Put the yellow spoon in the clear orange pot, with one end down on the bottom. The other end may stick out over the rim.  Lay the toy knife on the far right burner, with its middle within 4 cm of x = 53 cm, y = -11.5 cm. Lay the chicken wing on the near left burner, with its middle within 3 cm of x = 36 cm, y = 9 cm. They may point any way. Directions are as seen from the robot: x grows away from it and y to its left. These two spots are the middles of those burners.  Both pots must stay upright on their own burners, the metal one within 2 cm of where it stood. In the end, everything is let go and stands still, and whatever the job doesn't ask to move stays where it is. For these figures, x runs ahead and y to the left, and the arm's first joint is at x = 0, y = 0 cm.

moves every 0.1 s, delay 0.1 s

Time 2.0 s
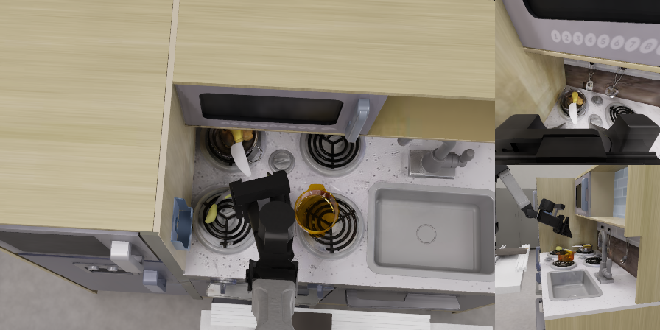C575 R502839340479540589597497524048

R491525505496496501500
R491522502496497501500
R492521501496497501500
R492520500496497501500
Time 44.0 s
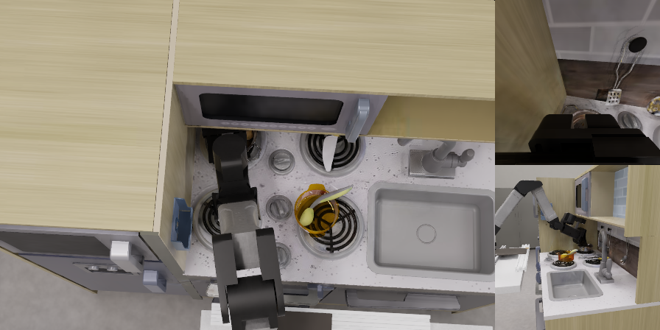C575 R486859371486546588599503515000

R500499497498500500500
R500500496497500500500
R501500496497500500500
R500500497
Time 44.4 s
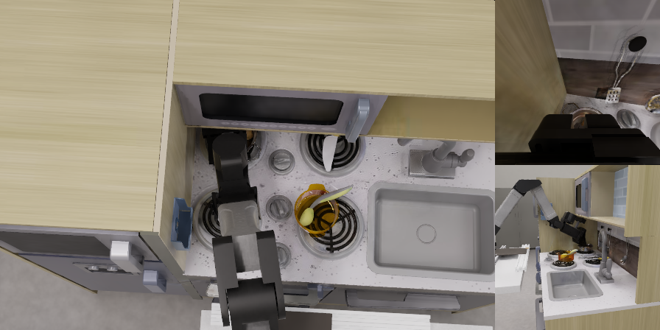C575 R487859369486548586599503514000

R500499497498500500500
R500500496497500500500
R500500496497500500500
R500500497
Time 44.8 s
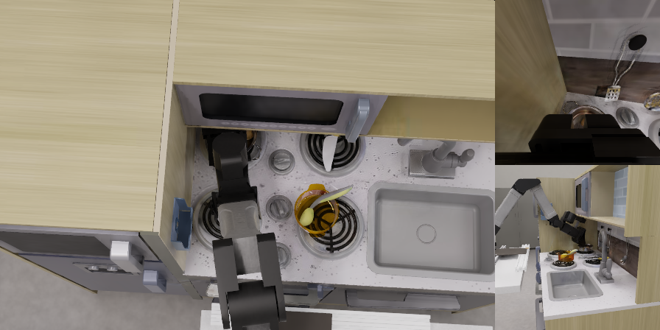C575 R487859368486551585599503514000

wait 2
R500501498
R500502498
R500502498
R500502498
R499502498
R499502498
hold
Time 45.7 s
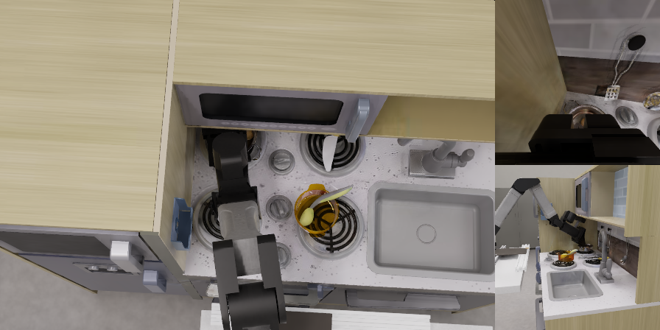C575 R487858368486551585599503514000

hold
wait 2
R501501499498500500500
R501503498
R501503498498500500500
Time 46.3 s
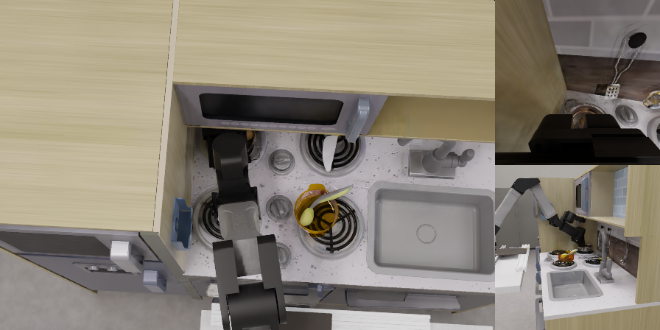C575 R487859367486552584599503514000

R502503498497500500500
R502503497497500500500
R503503498497501500500
R503502498
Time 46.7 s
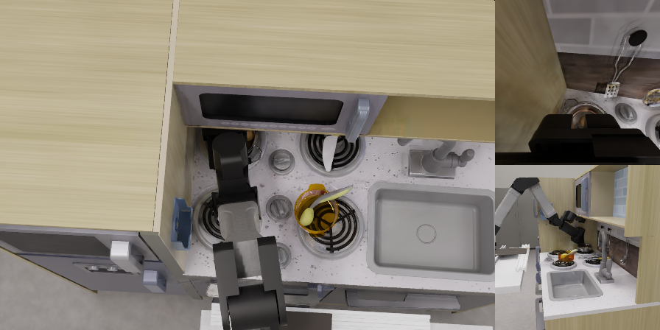C575 R487859366486554583599503514000

R502502498497500500500
R502501498
R502500498
R502500500
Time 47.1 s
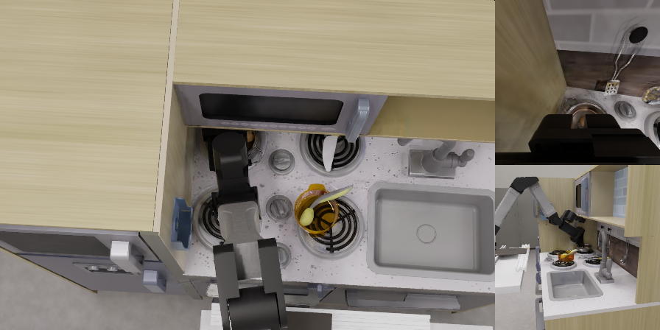C575 R487859365486556581599503514000

R502500500
R502500500
R502500500
R502500500
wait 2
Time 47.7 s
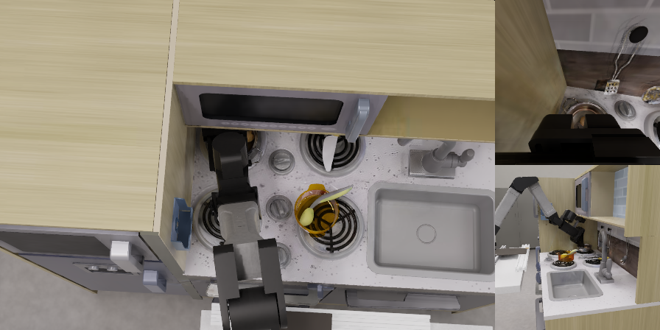C575 R487859365486557581599504514000

hold
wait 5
R500495504503501500500
R500490508506501500500
R500490505508501501500
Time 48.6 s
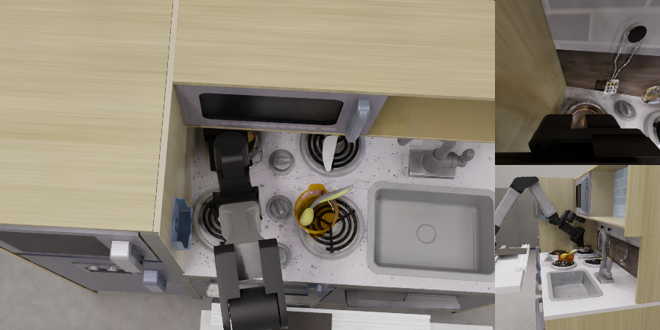C575 R488858365486556582599504514000

R500493499509501501500
R501496489508502501500
R502496483508503501500
R506496478504510501514
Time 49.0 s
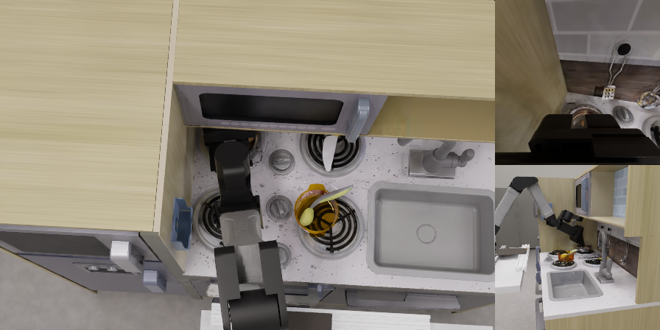C575 R488855365485546588599504515000

R511495475500517500512
R515493478498523500522
R515490480498526500510
R516494481498528500522
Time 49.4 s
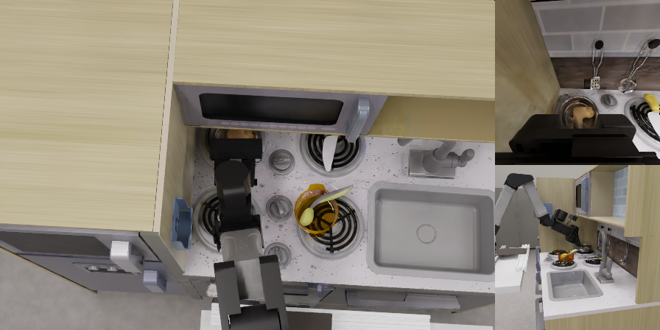C575 R492854357499547588600504499024

R520498481498529500512
R515501487499522500507
R515497490501522501512
R515492493502523501516
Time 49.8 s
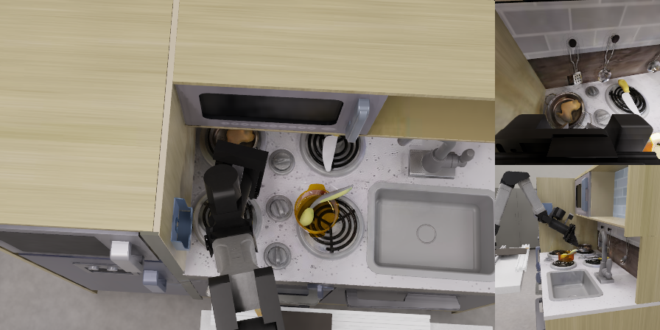C575 R497853352519550585597503477039

R512491493502521501516
R507489497504517501508
R504488501505514501506
R501488502504512500500
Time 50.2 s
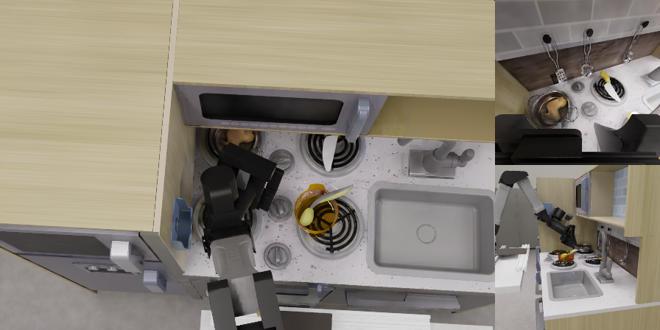C575 R503854347535553577591501458068

R498488504504508500500
R495487508506505500500
R493487510506502500500
R492488512505501500500
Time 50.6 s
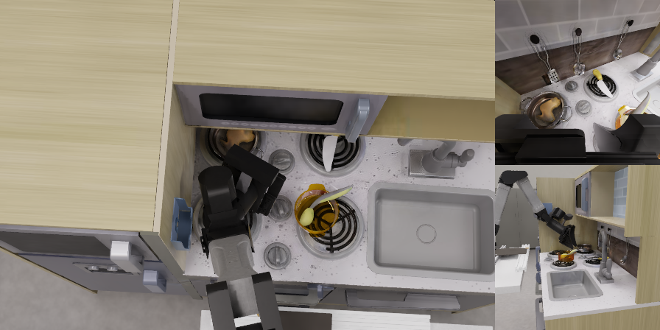C575 R505854345543553573586500449064

R491489513505500500500
R492490513505500500500
R493491512504500500500
R493492511503500500500
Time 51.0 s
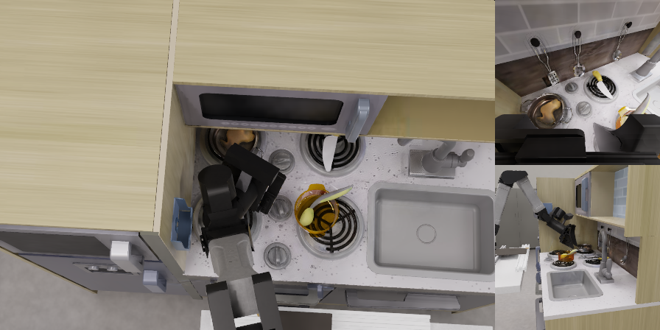C575 R505853346543552574586501449064

R493492511503500500500
R493494509503500500500
R494495508
R494495508
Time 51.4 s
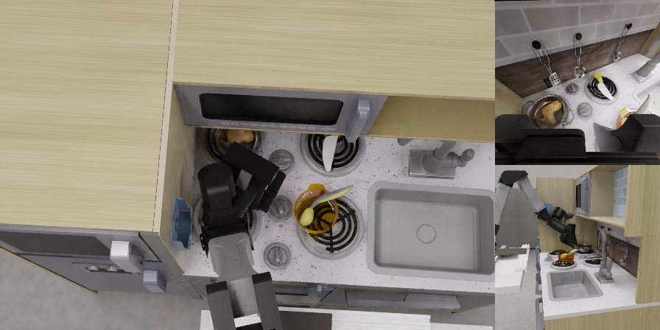C575 R505852346543552574586501449064

R494496507
R495499504
R497503501
R499504500
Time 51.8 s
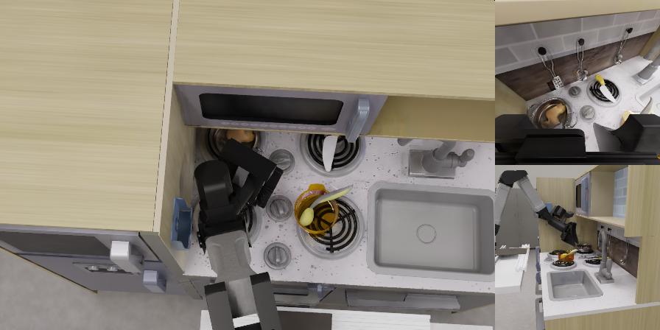C575 R504850348543550576586503449064

R500504500
R500504500
R500505500
R500504499
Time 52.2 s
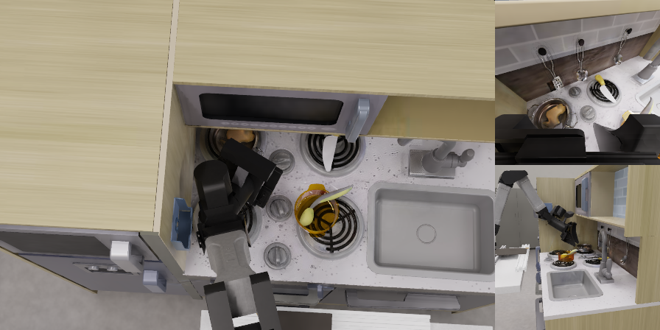C575 R504850349543549576586503449064

R500503499
hold
hold
R502506505499502501500
R504511510499504501500
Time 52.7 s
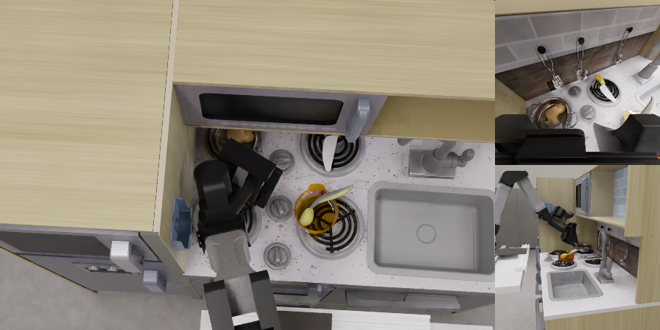C575 R504851349543550575586503449064

R506514513499505501500
R508513511498505501500
R508510508498505501500
R508507507498505502500
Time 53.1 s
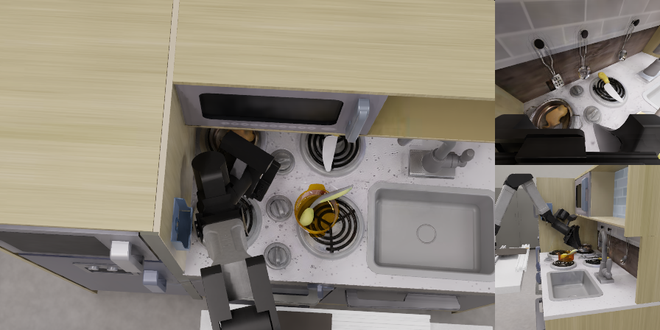C575 R503855353545551574585503447064

R510506506498506502500
R511507505498507502500
R512506503498506502500
R513506502497507502500
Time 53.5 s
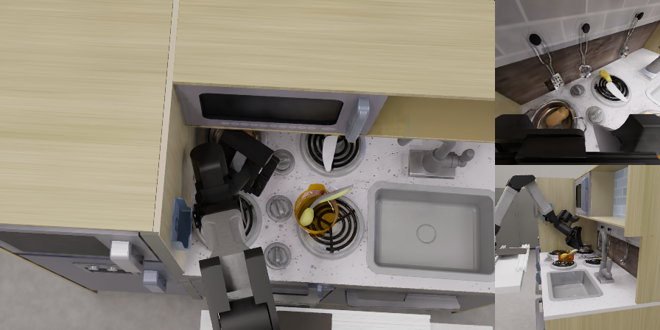C575 R503857355546554571583503444064

R514506502497508503500
R512504502499506502500
R510502501500504502500
R509502499499503501500
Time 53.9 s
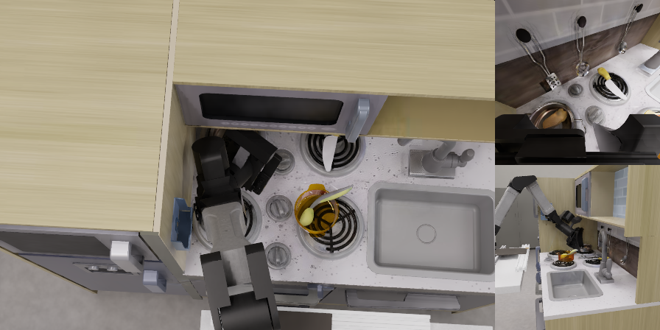C575 R504858356548556568580504440064

R509501499
R509501500
R509502499
R508502499
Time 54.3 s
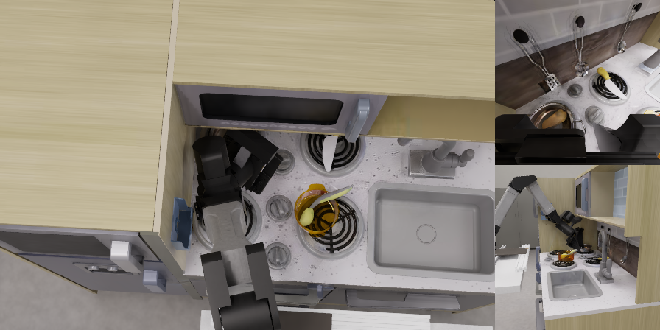C575 R504858356548557567579504439064

R504502499
hold
hold
hold
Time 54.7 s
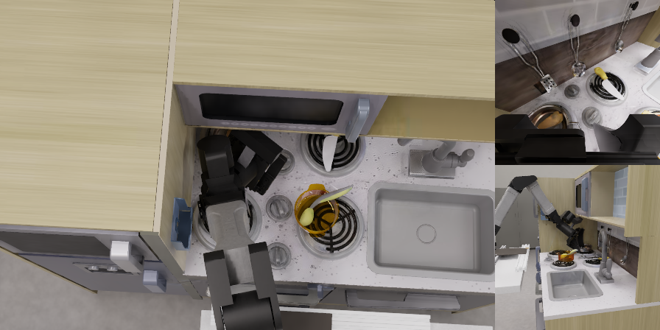C575 R506859356549557566578504438064

hold
R501498505501498497500
R504498509503496494500
R503498512503495492500
R502500510501494490500
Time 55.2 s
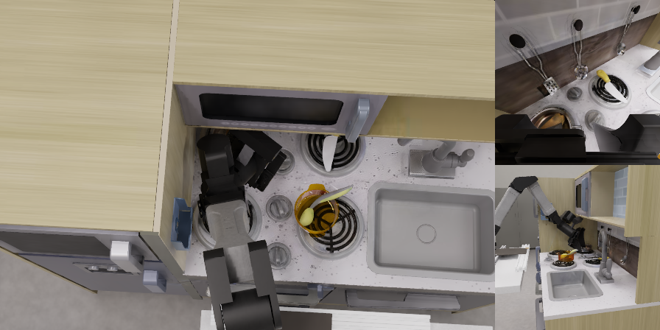C575 R506858359549554569580505440064

R501502508501495489500
R499500510502496488500
R496500509502496490500
R495499508502497492500
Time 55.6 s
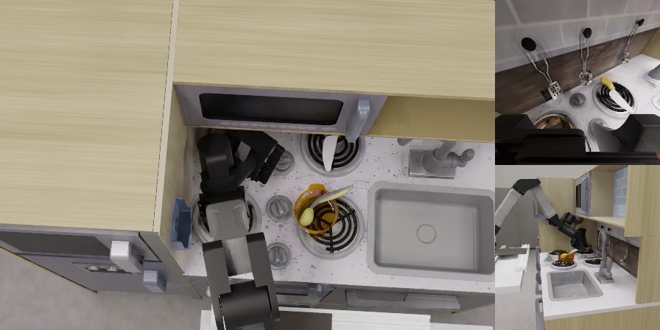C575 R507859363550546573582501443064

R493499505500497494500
R493498502500497496500
R492484501502497498500
R492472501505497499500
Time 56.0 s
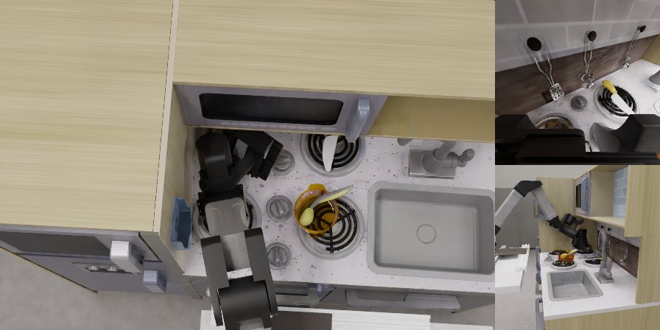C575 R507859364551544574583499444064

R496470491507497499500
R500468481510496499500
R494469475509490499495
R488475475505484499495
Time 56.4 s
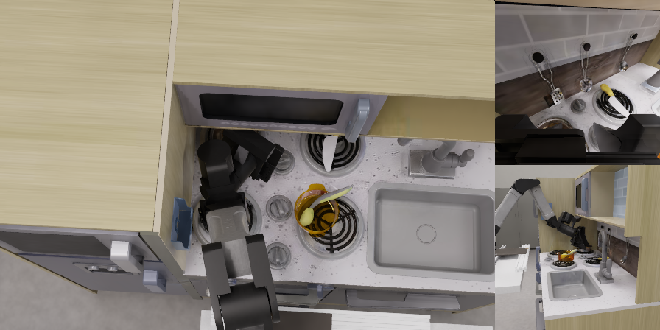C575 R508854362550537578583504445063

R479482480499478498490
R473485486495474497494
R470486487495472496495
R470488483495471495500
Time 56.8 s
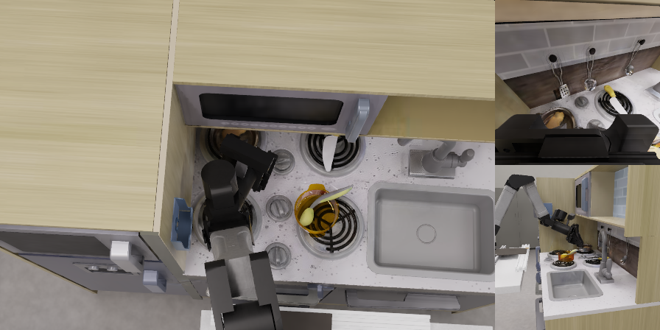C575 R503850357536538585592503460048

R470492481494474494494
R471493482495477494495
R474493484496481494500
R479492487498486496500
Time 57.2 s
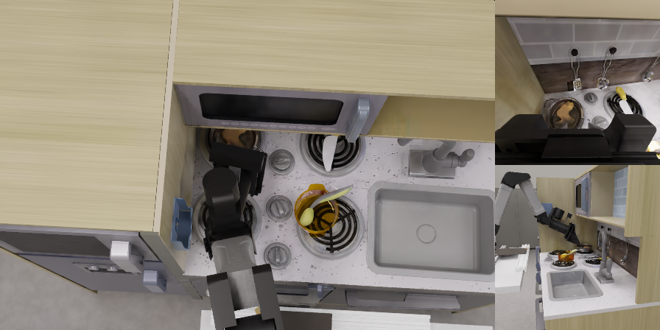C575 R498850354521542588597498478043

R484491490500490497500
R489491491501493498500
R491494494501495499500
R490496497500495499500
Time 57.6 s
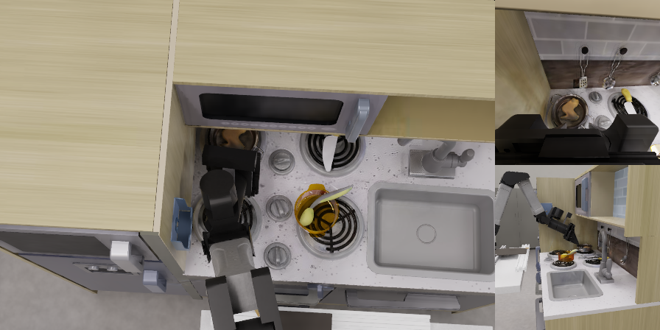C575 R495850353515544588599495486046

R490498499500495499500
R490499502500496499500
R490501504500496499500
R490502504500496499500
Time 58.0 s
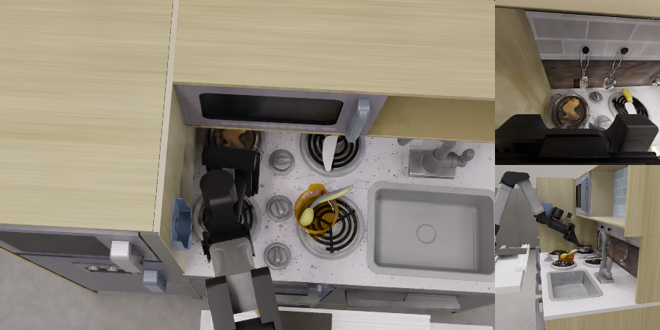C575 R495850353514544589599495487046

R492502501500497499500
R494500500
R494498500501497499500
R493498500501497499500
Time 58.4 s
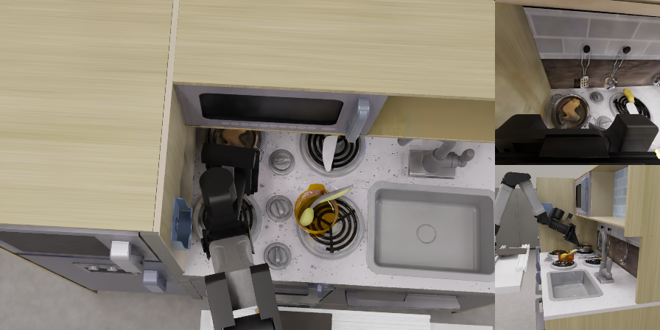C575 R495851354514545588599495487046

R493498500501497499500
R493498500501497499500
R493498500501497499500
R494499500
R495500499
R497500499
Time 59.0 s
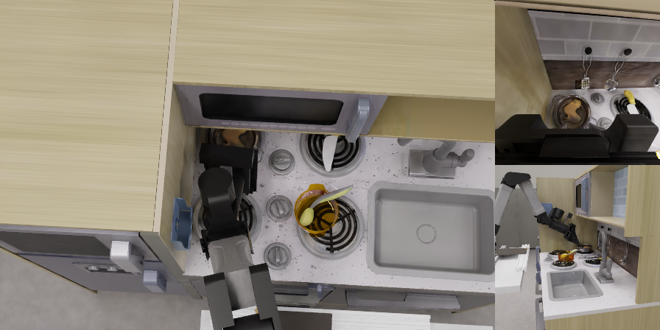C575 R494851354514544589599494488046

R498500499
hold
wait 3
R500505506499502501500
R500508513499504502500
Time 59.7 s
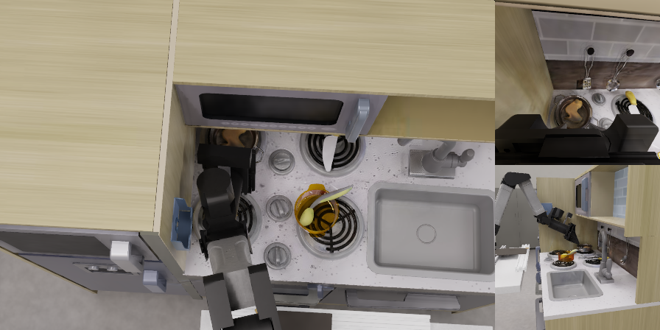C575 R493851354513544589599494489046

R500511520500506503500
R500510523500507504500
R501507524501509505500
R503504524502510506500
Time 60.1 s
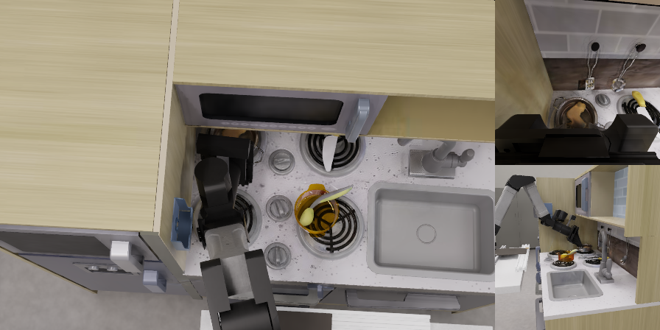C575 R492855360514545588599496487046

R504501517502509505500
R506501514501510504500
R507502513500510503500
R507501513501510503500
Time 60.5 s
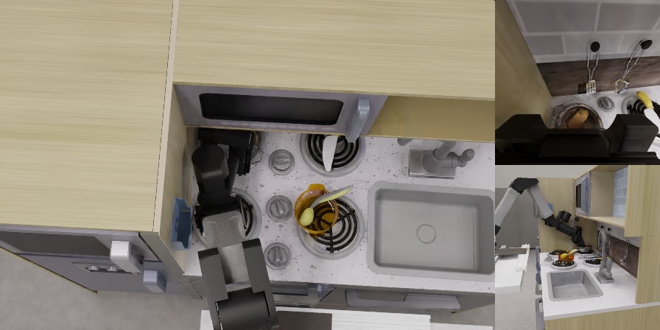C575 R492856365517545588598499481046

R507502511501509502500
R508504509500509502500
R507505510499509501500
R505505510499509502500
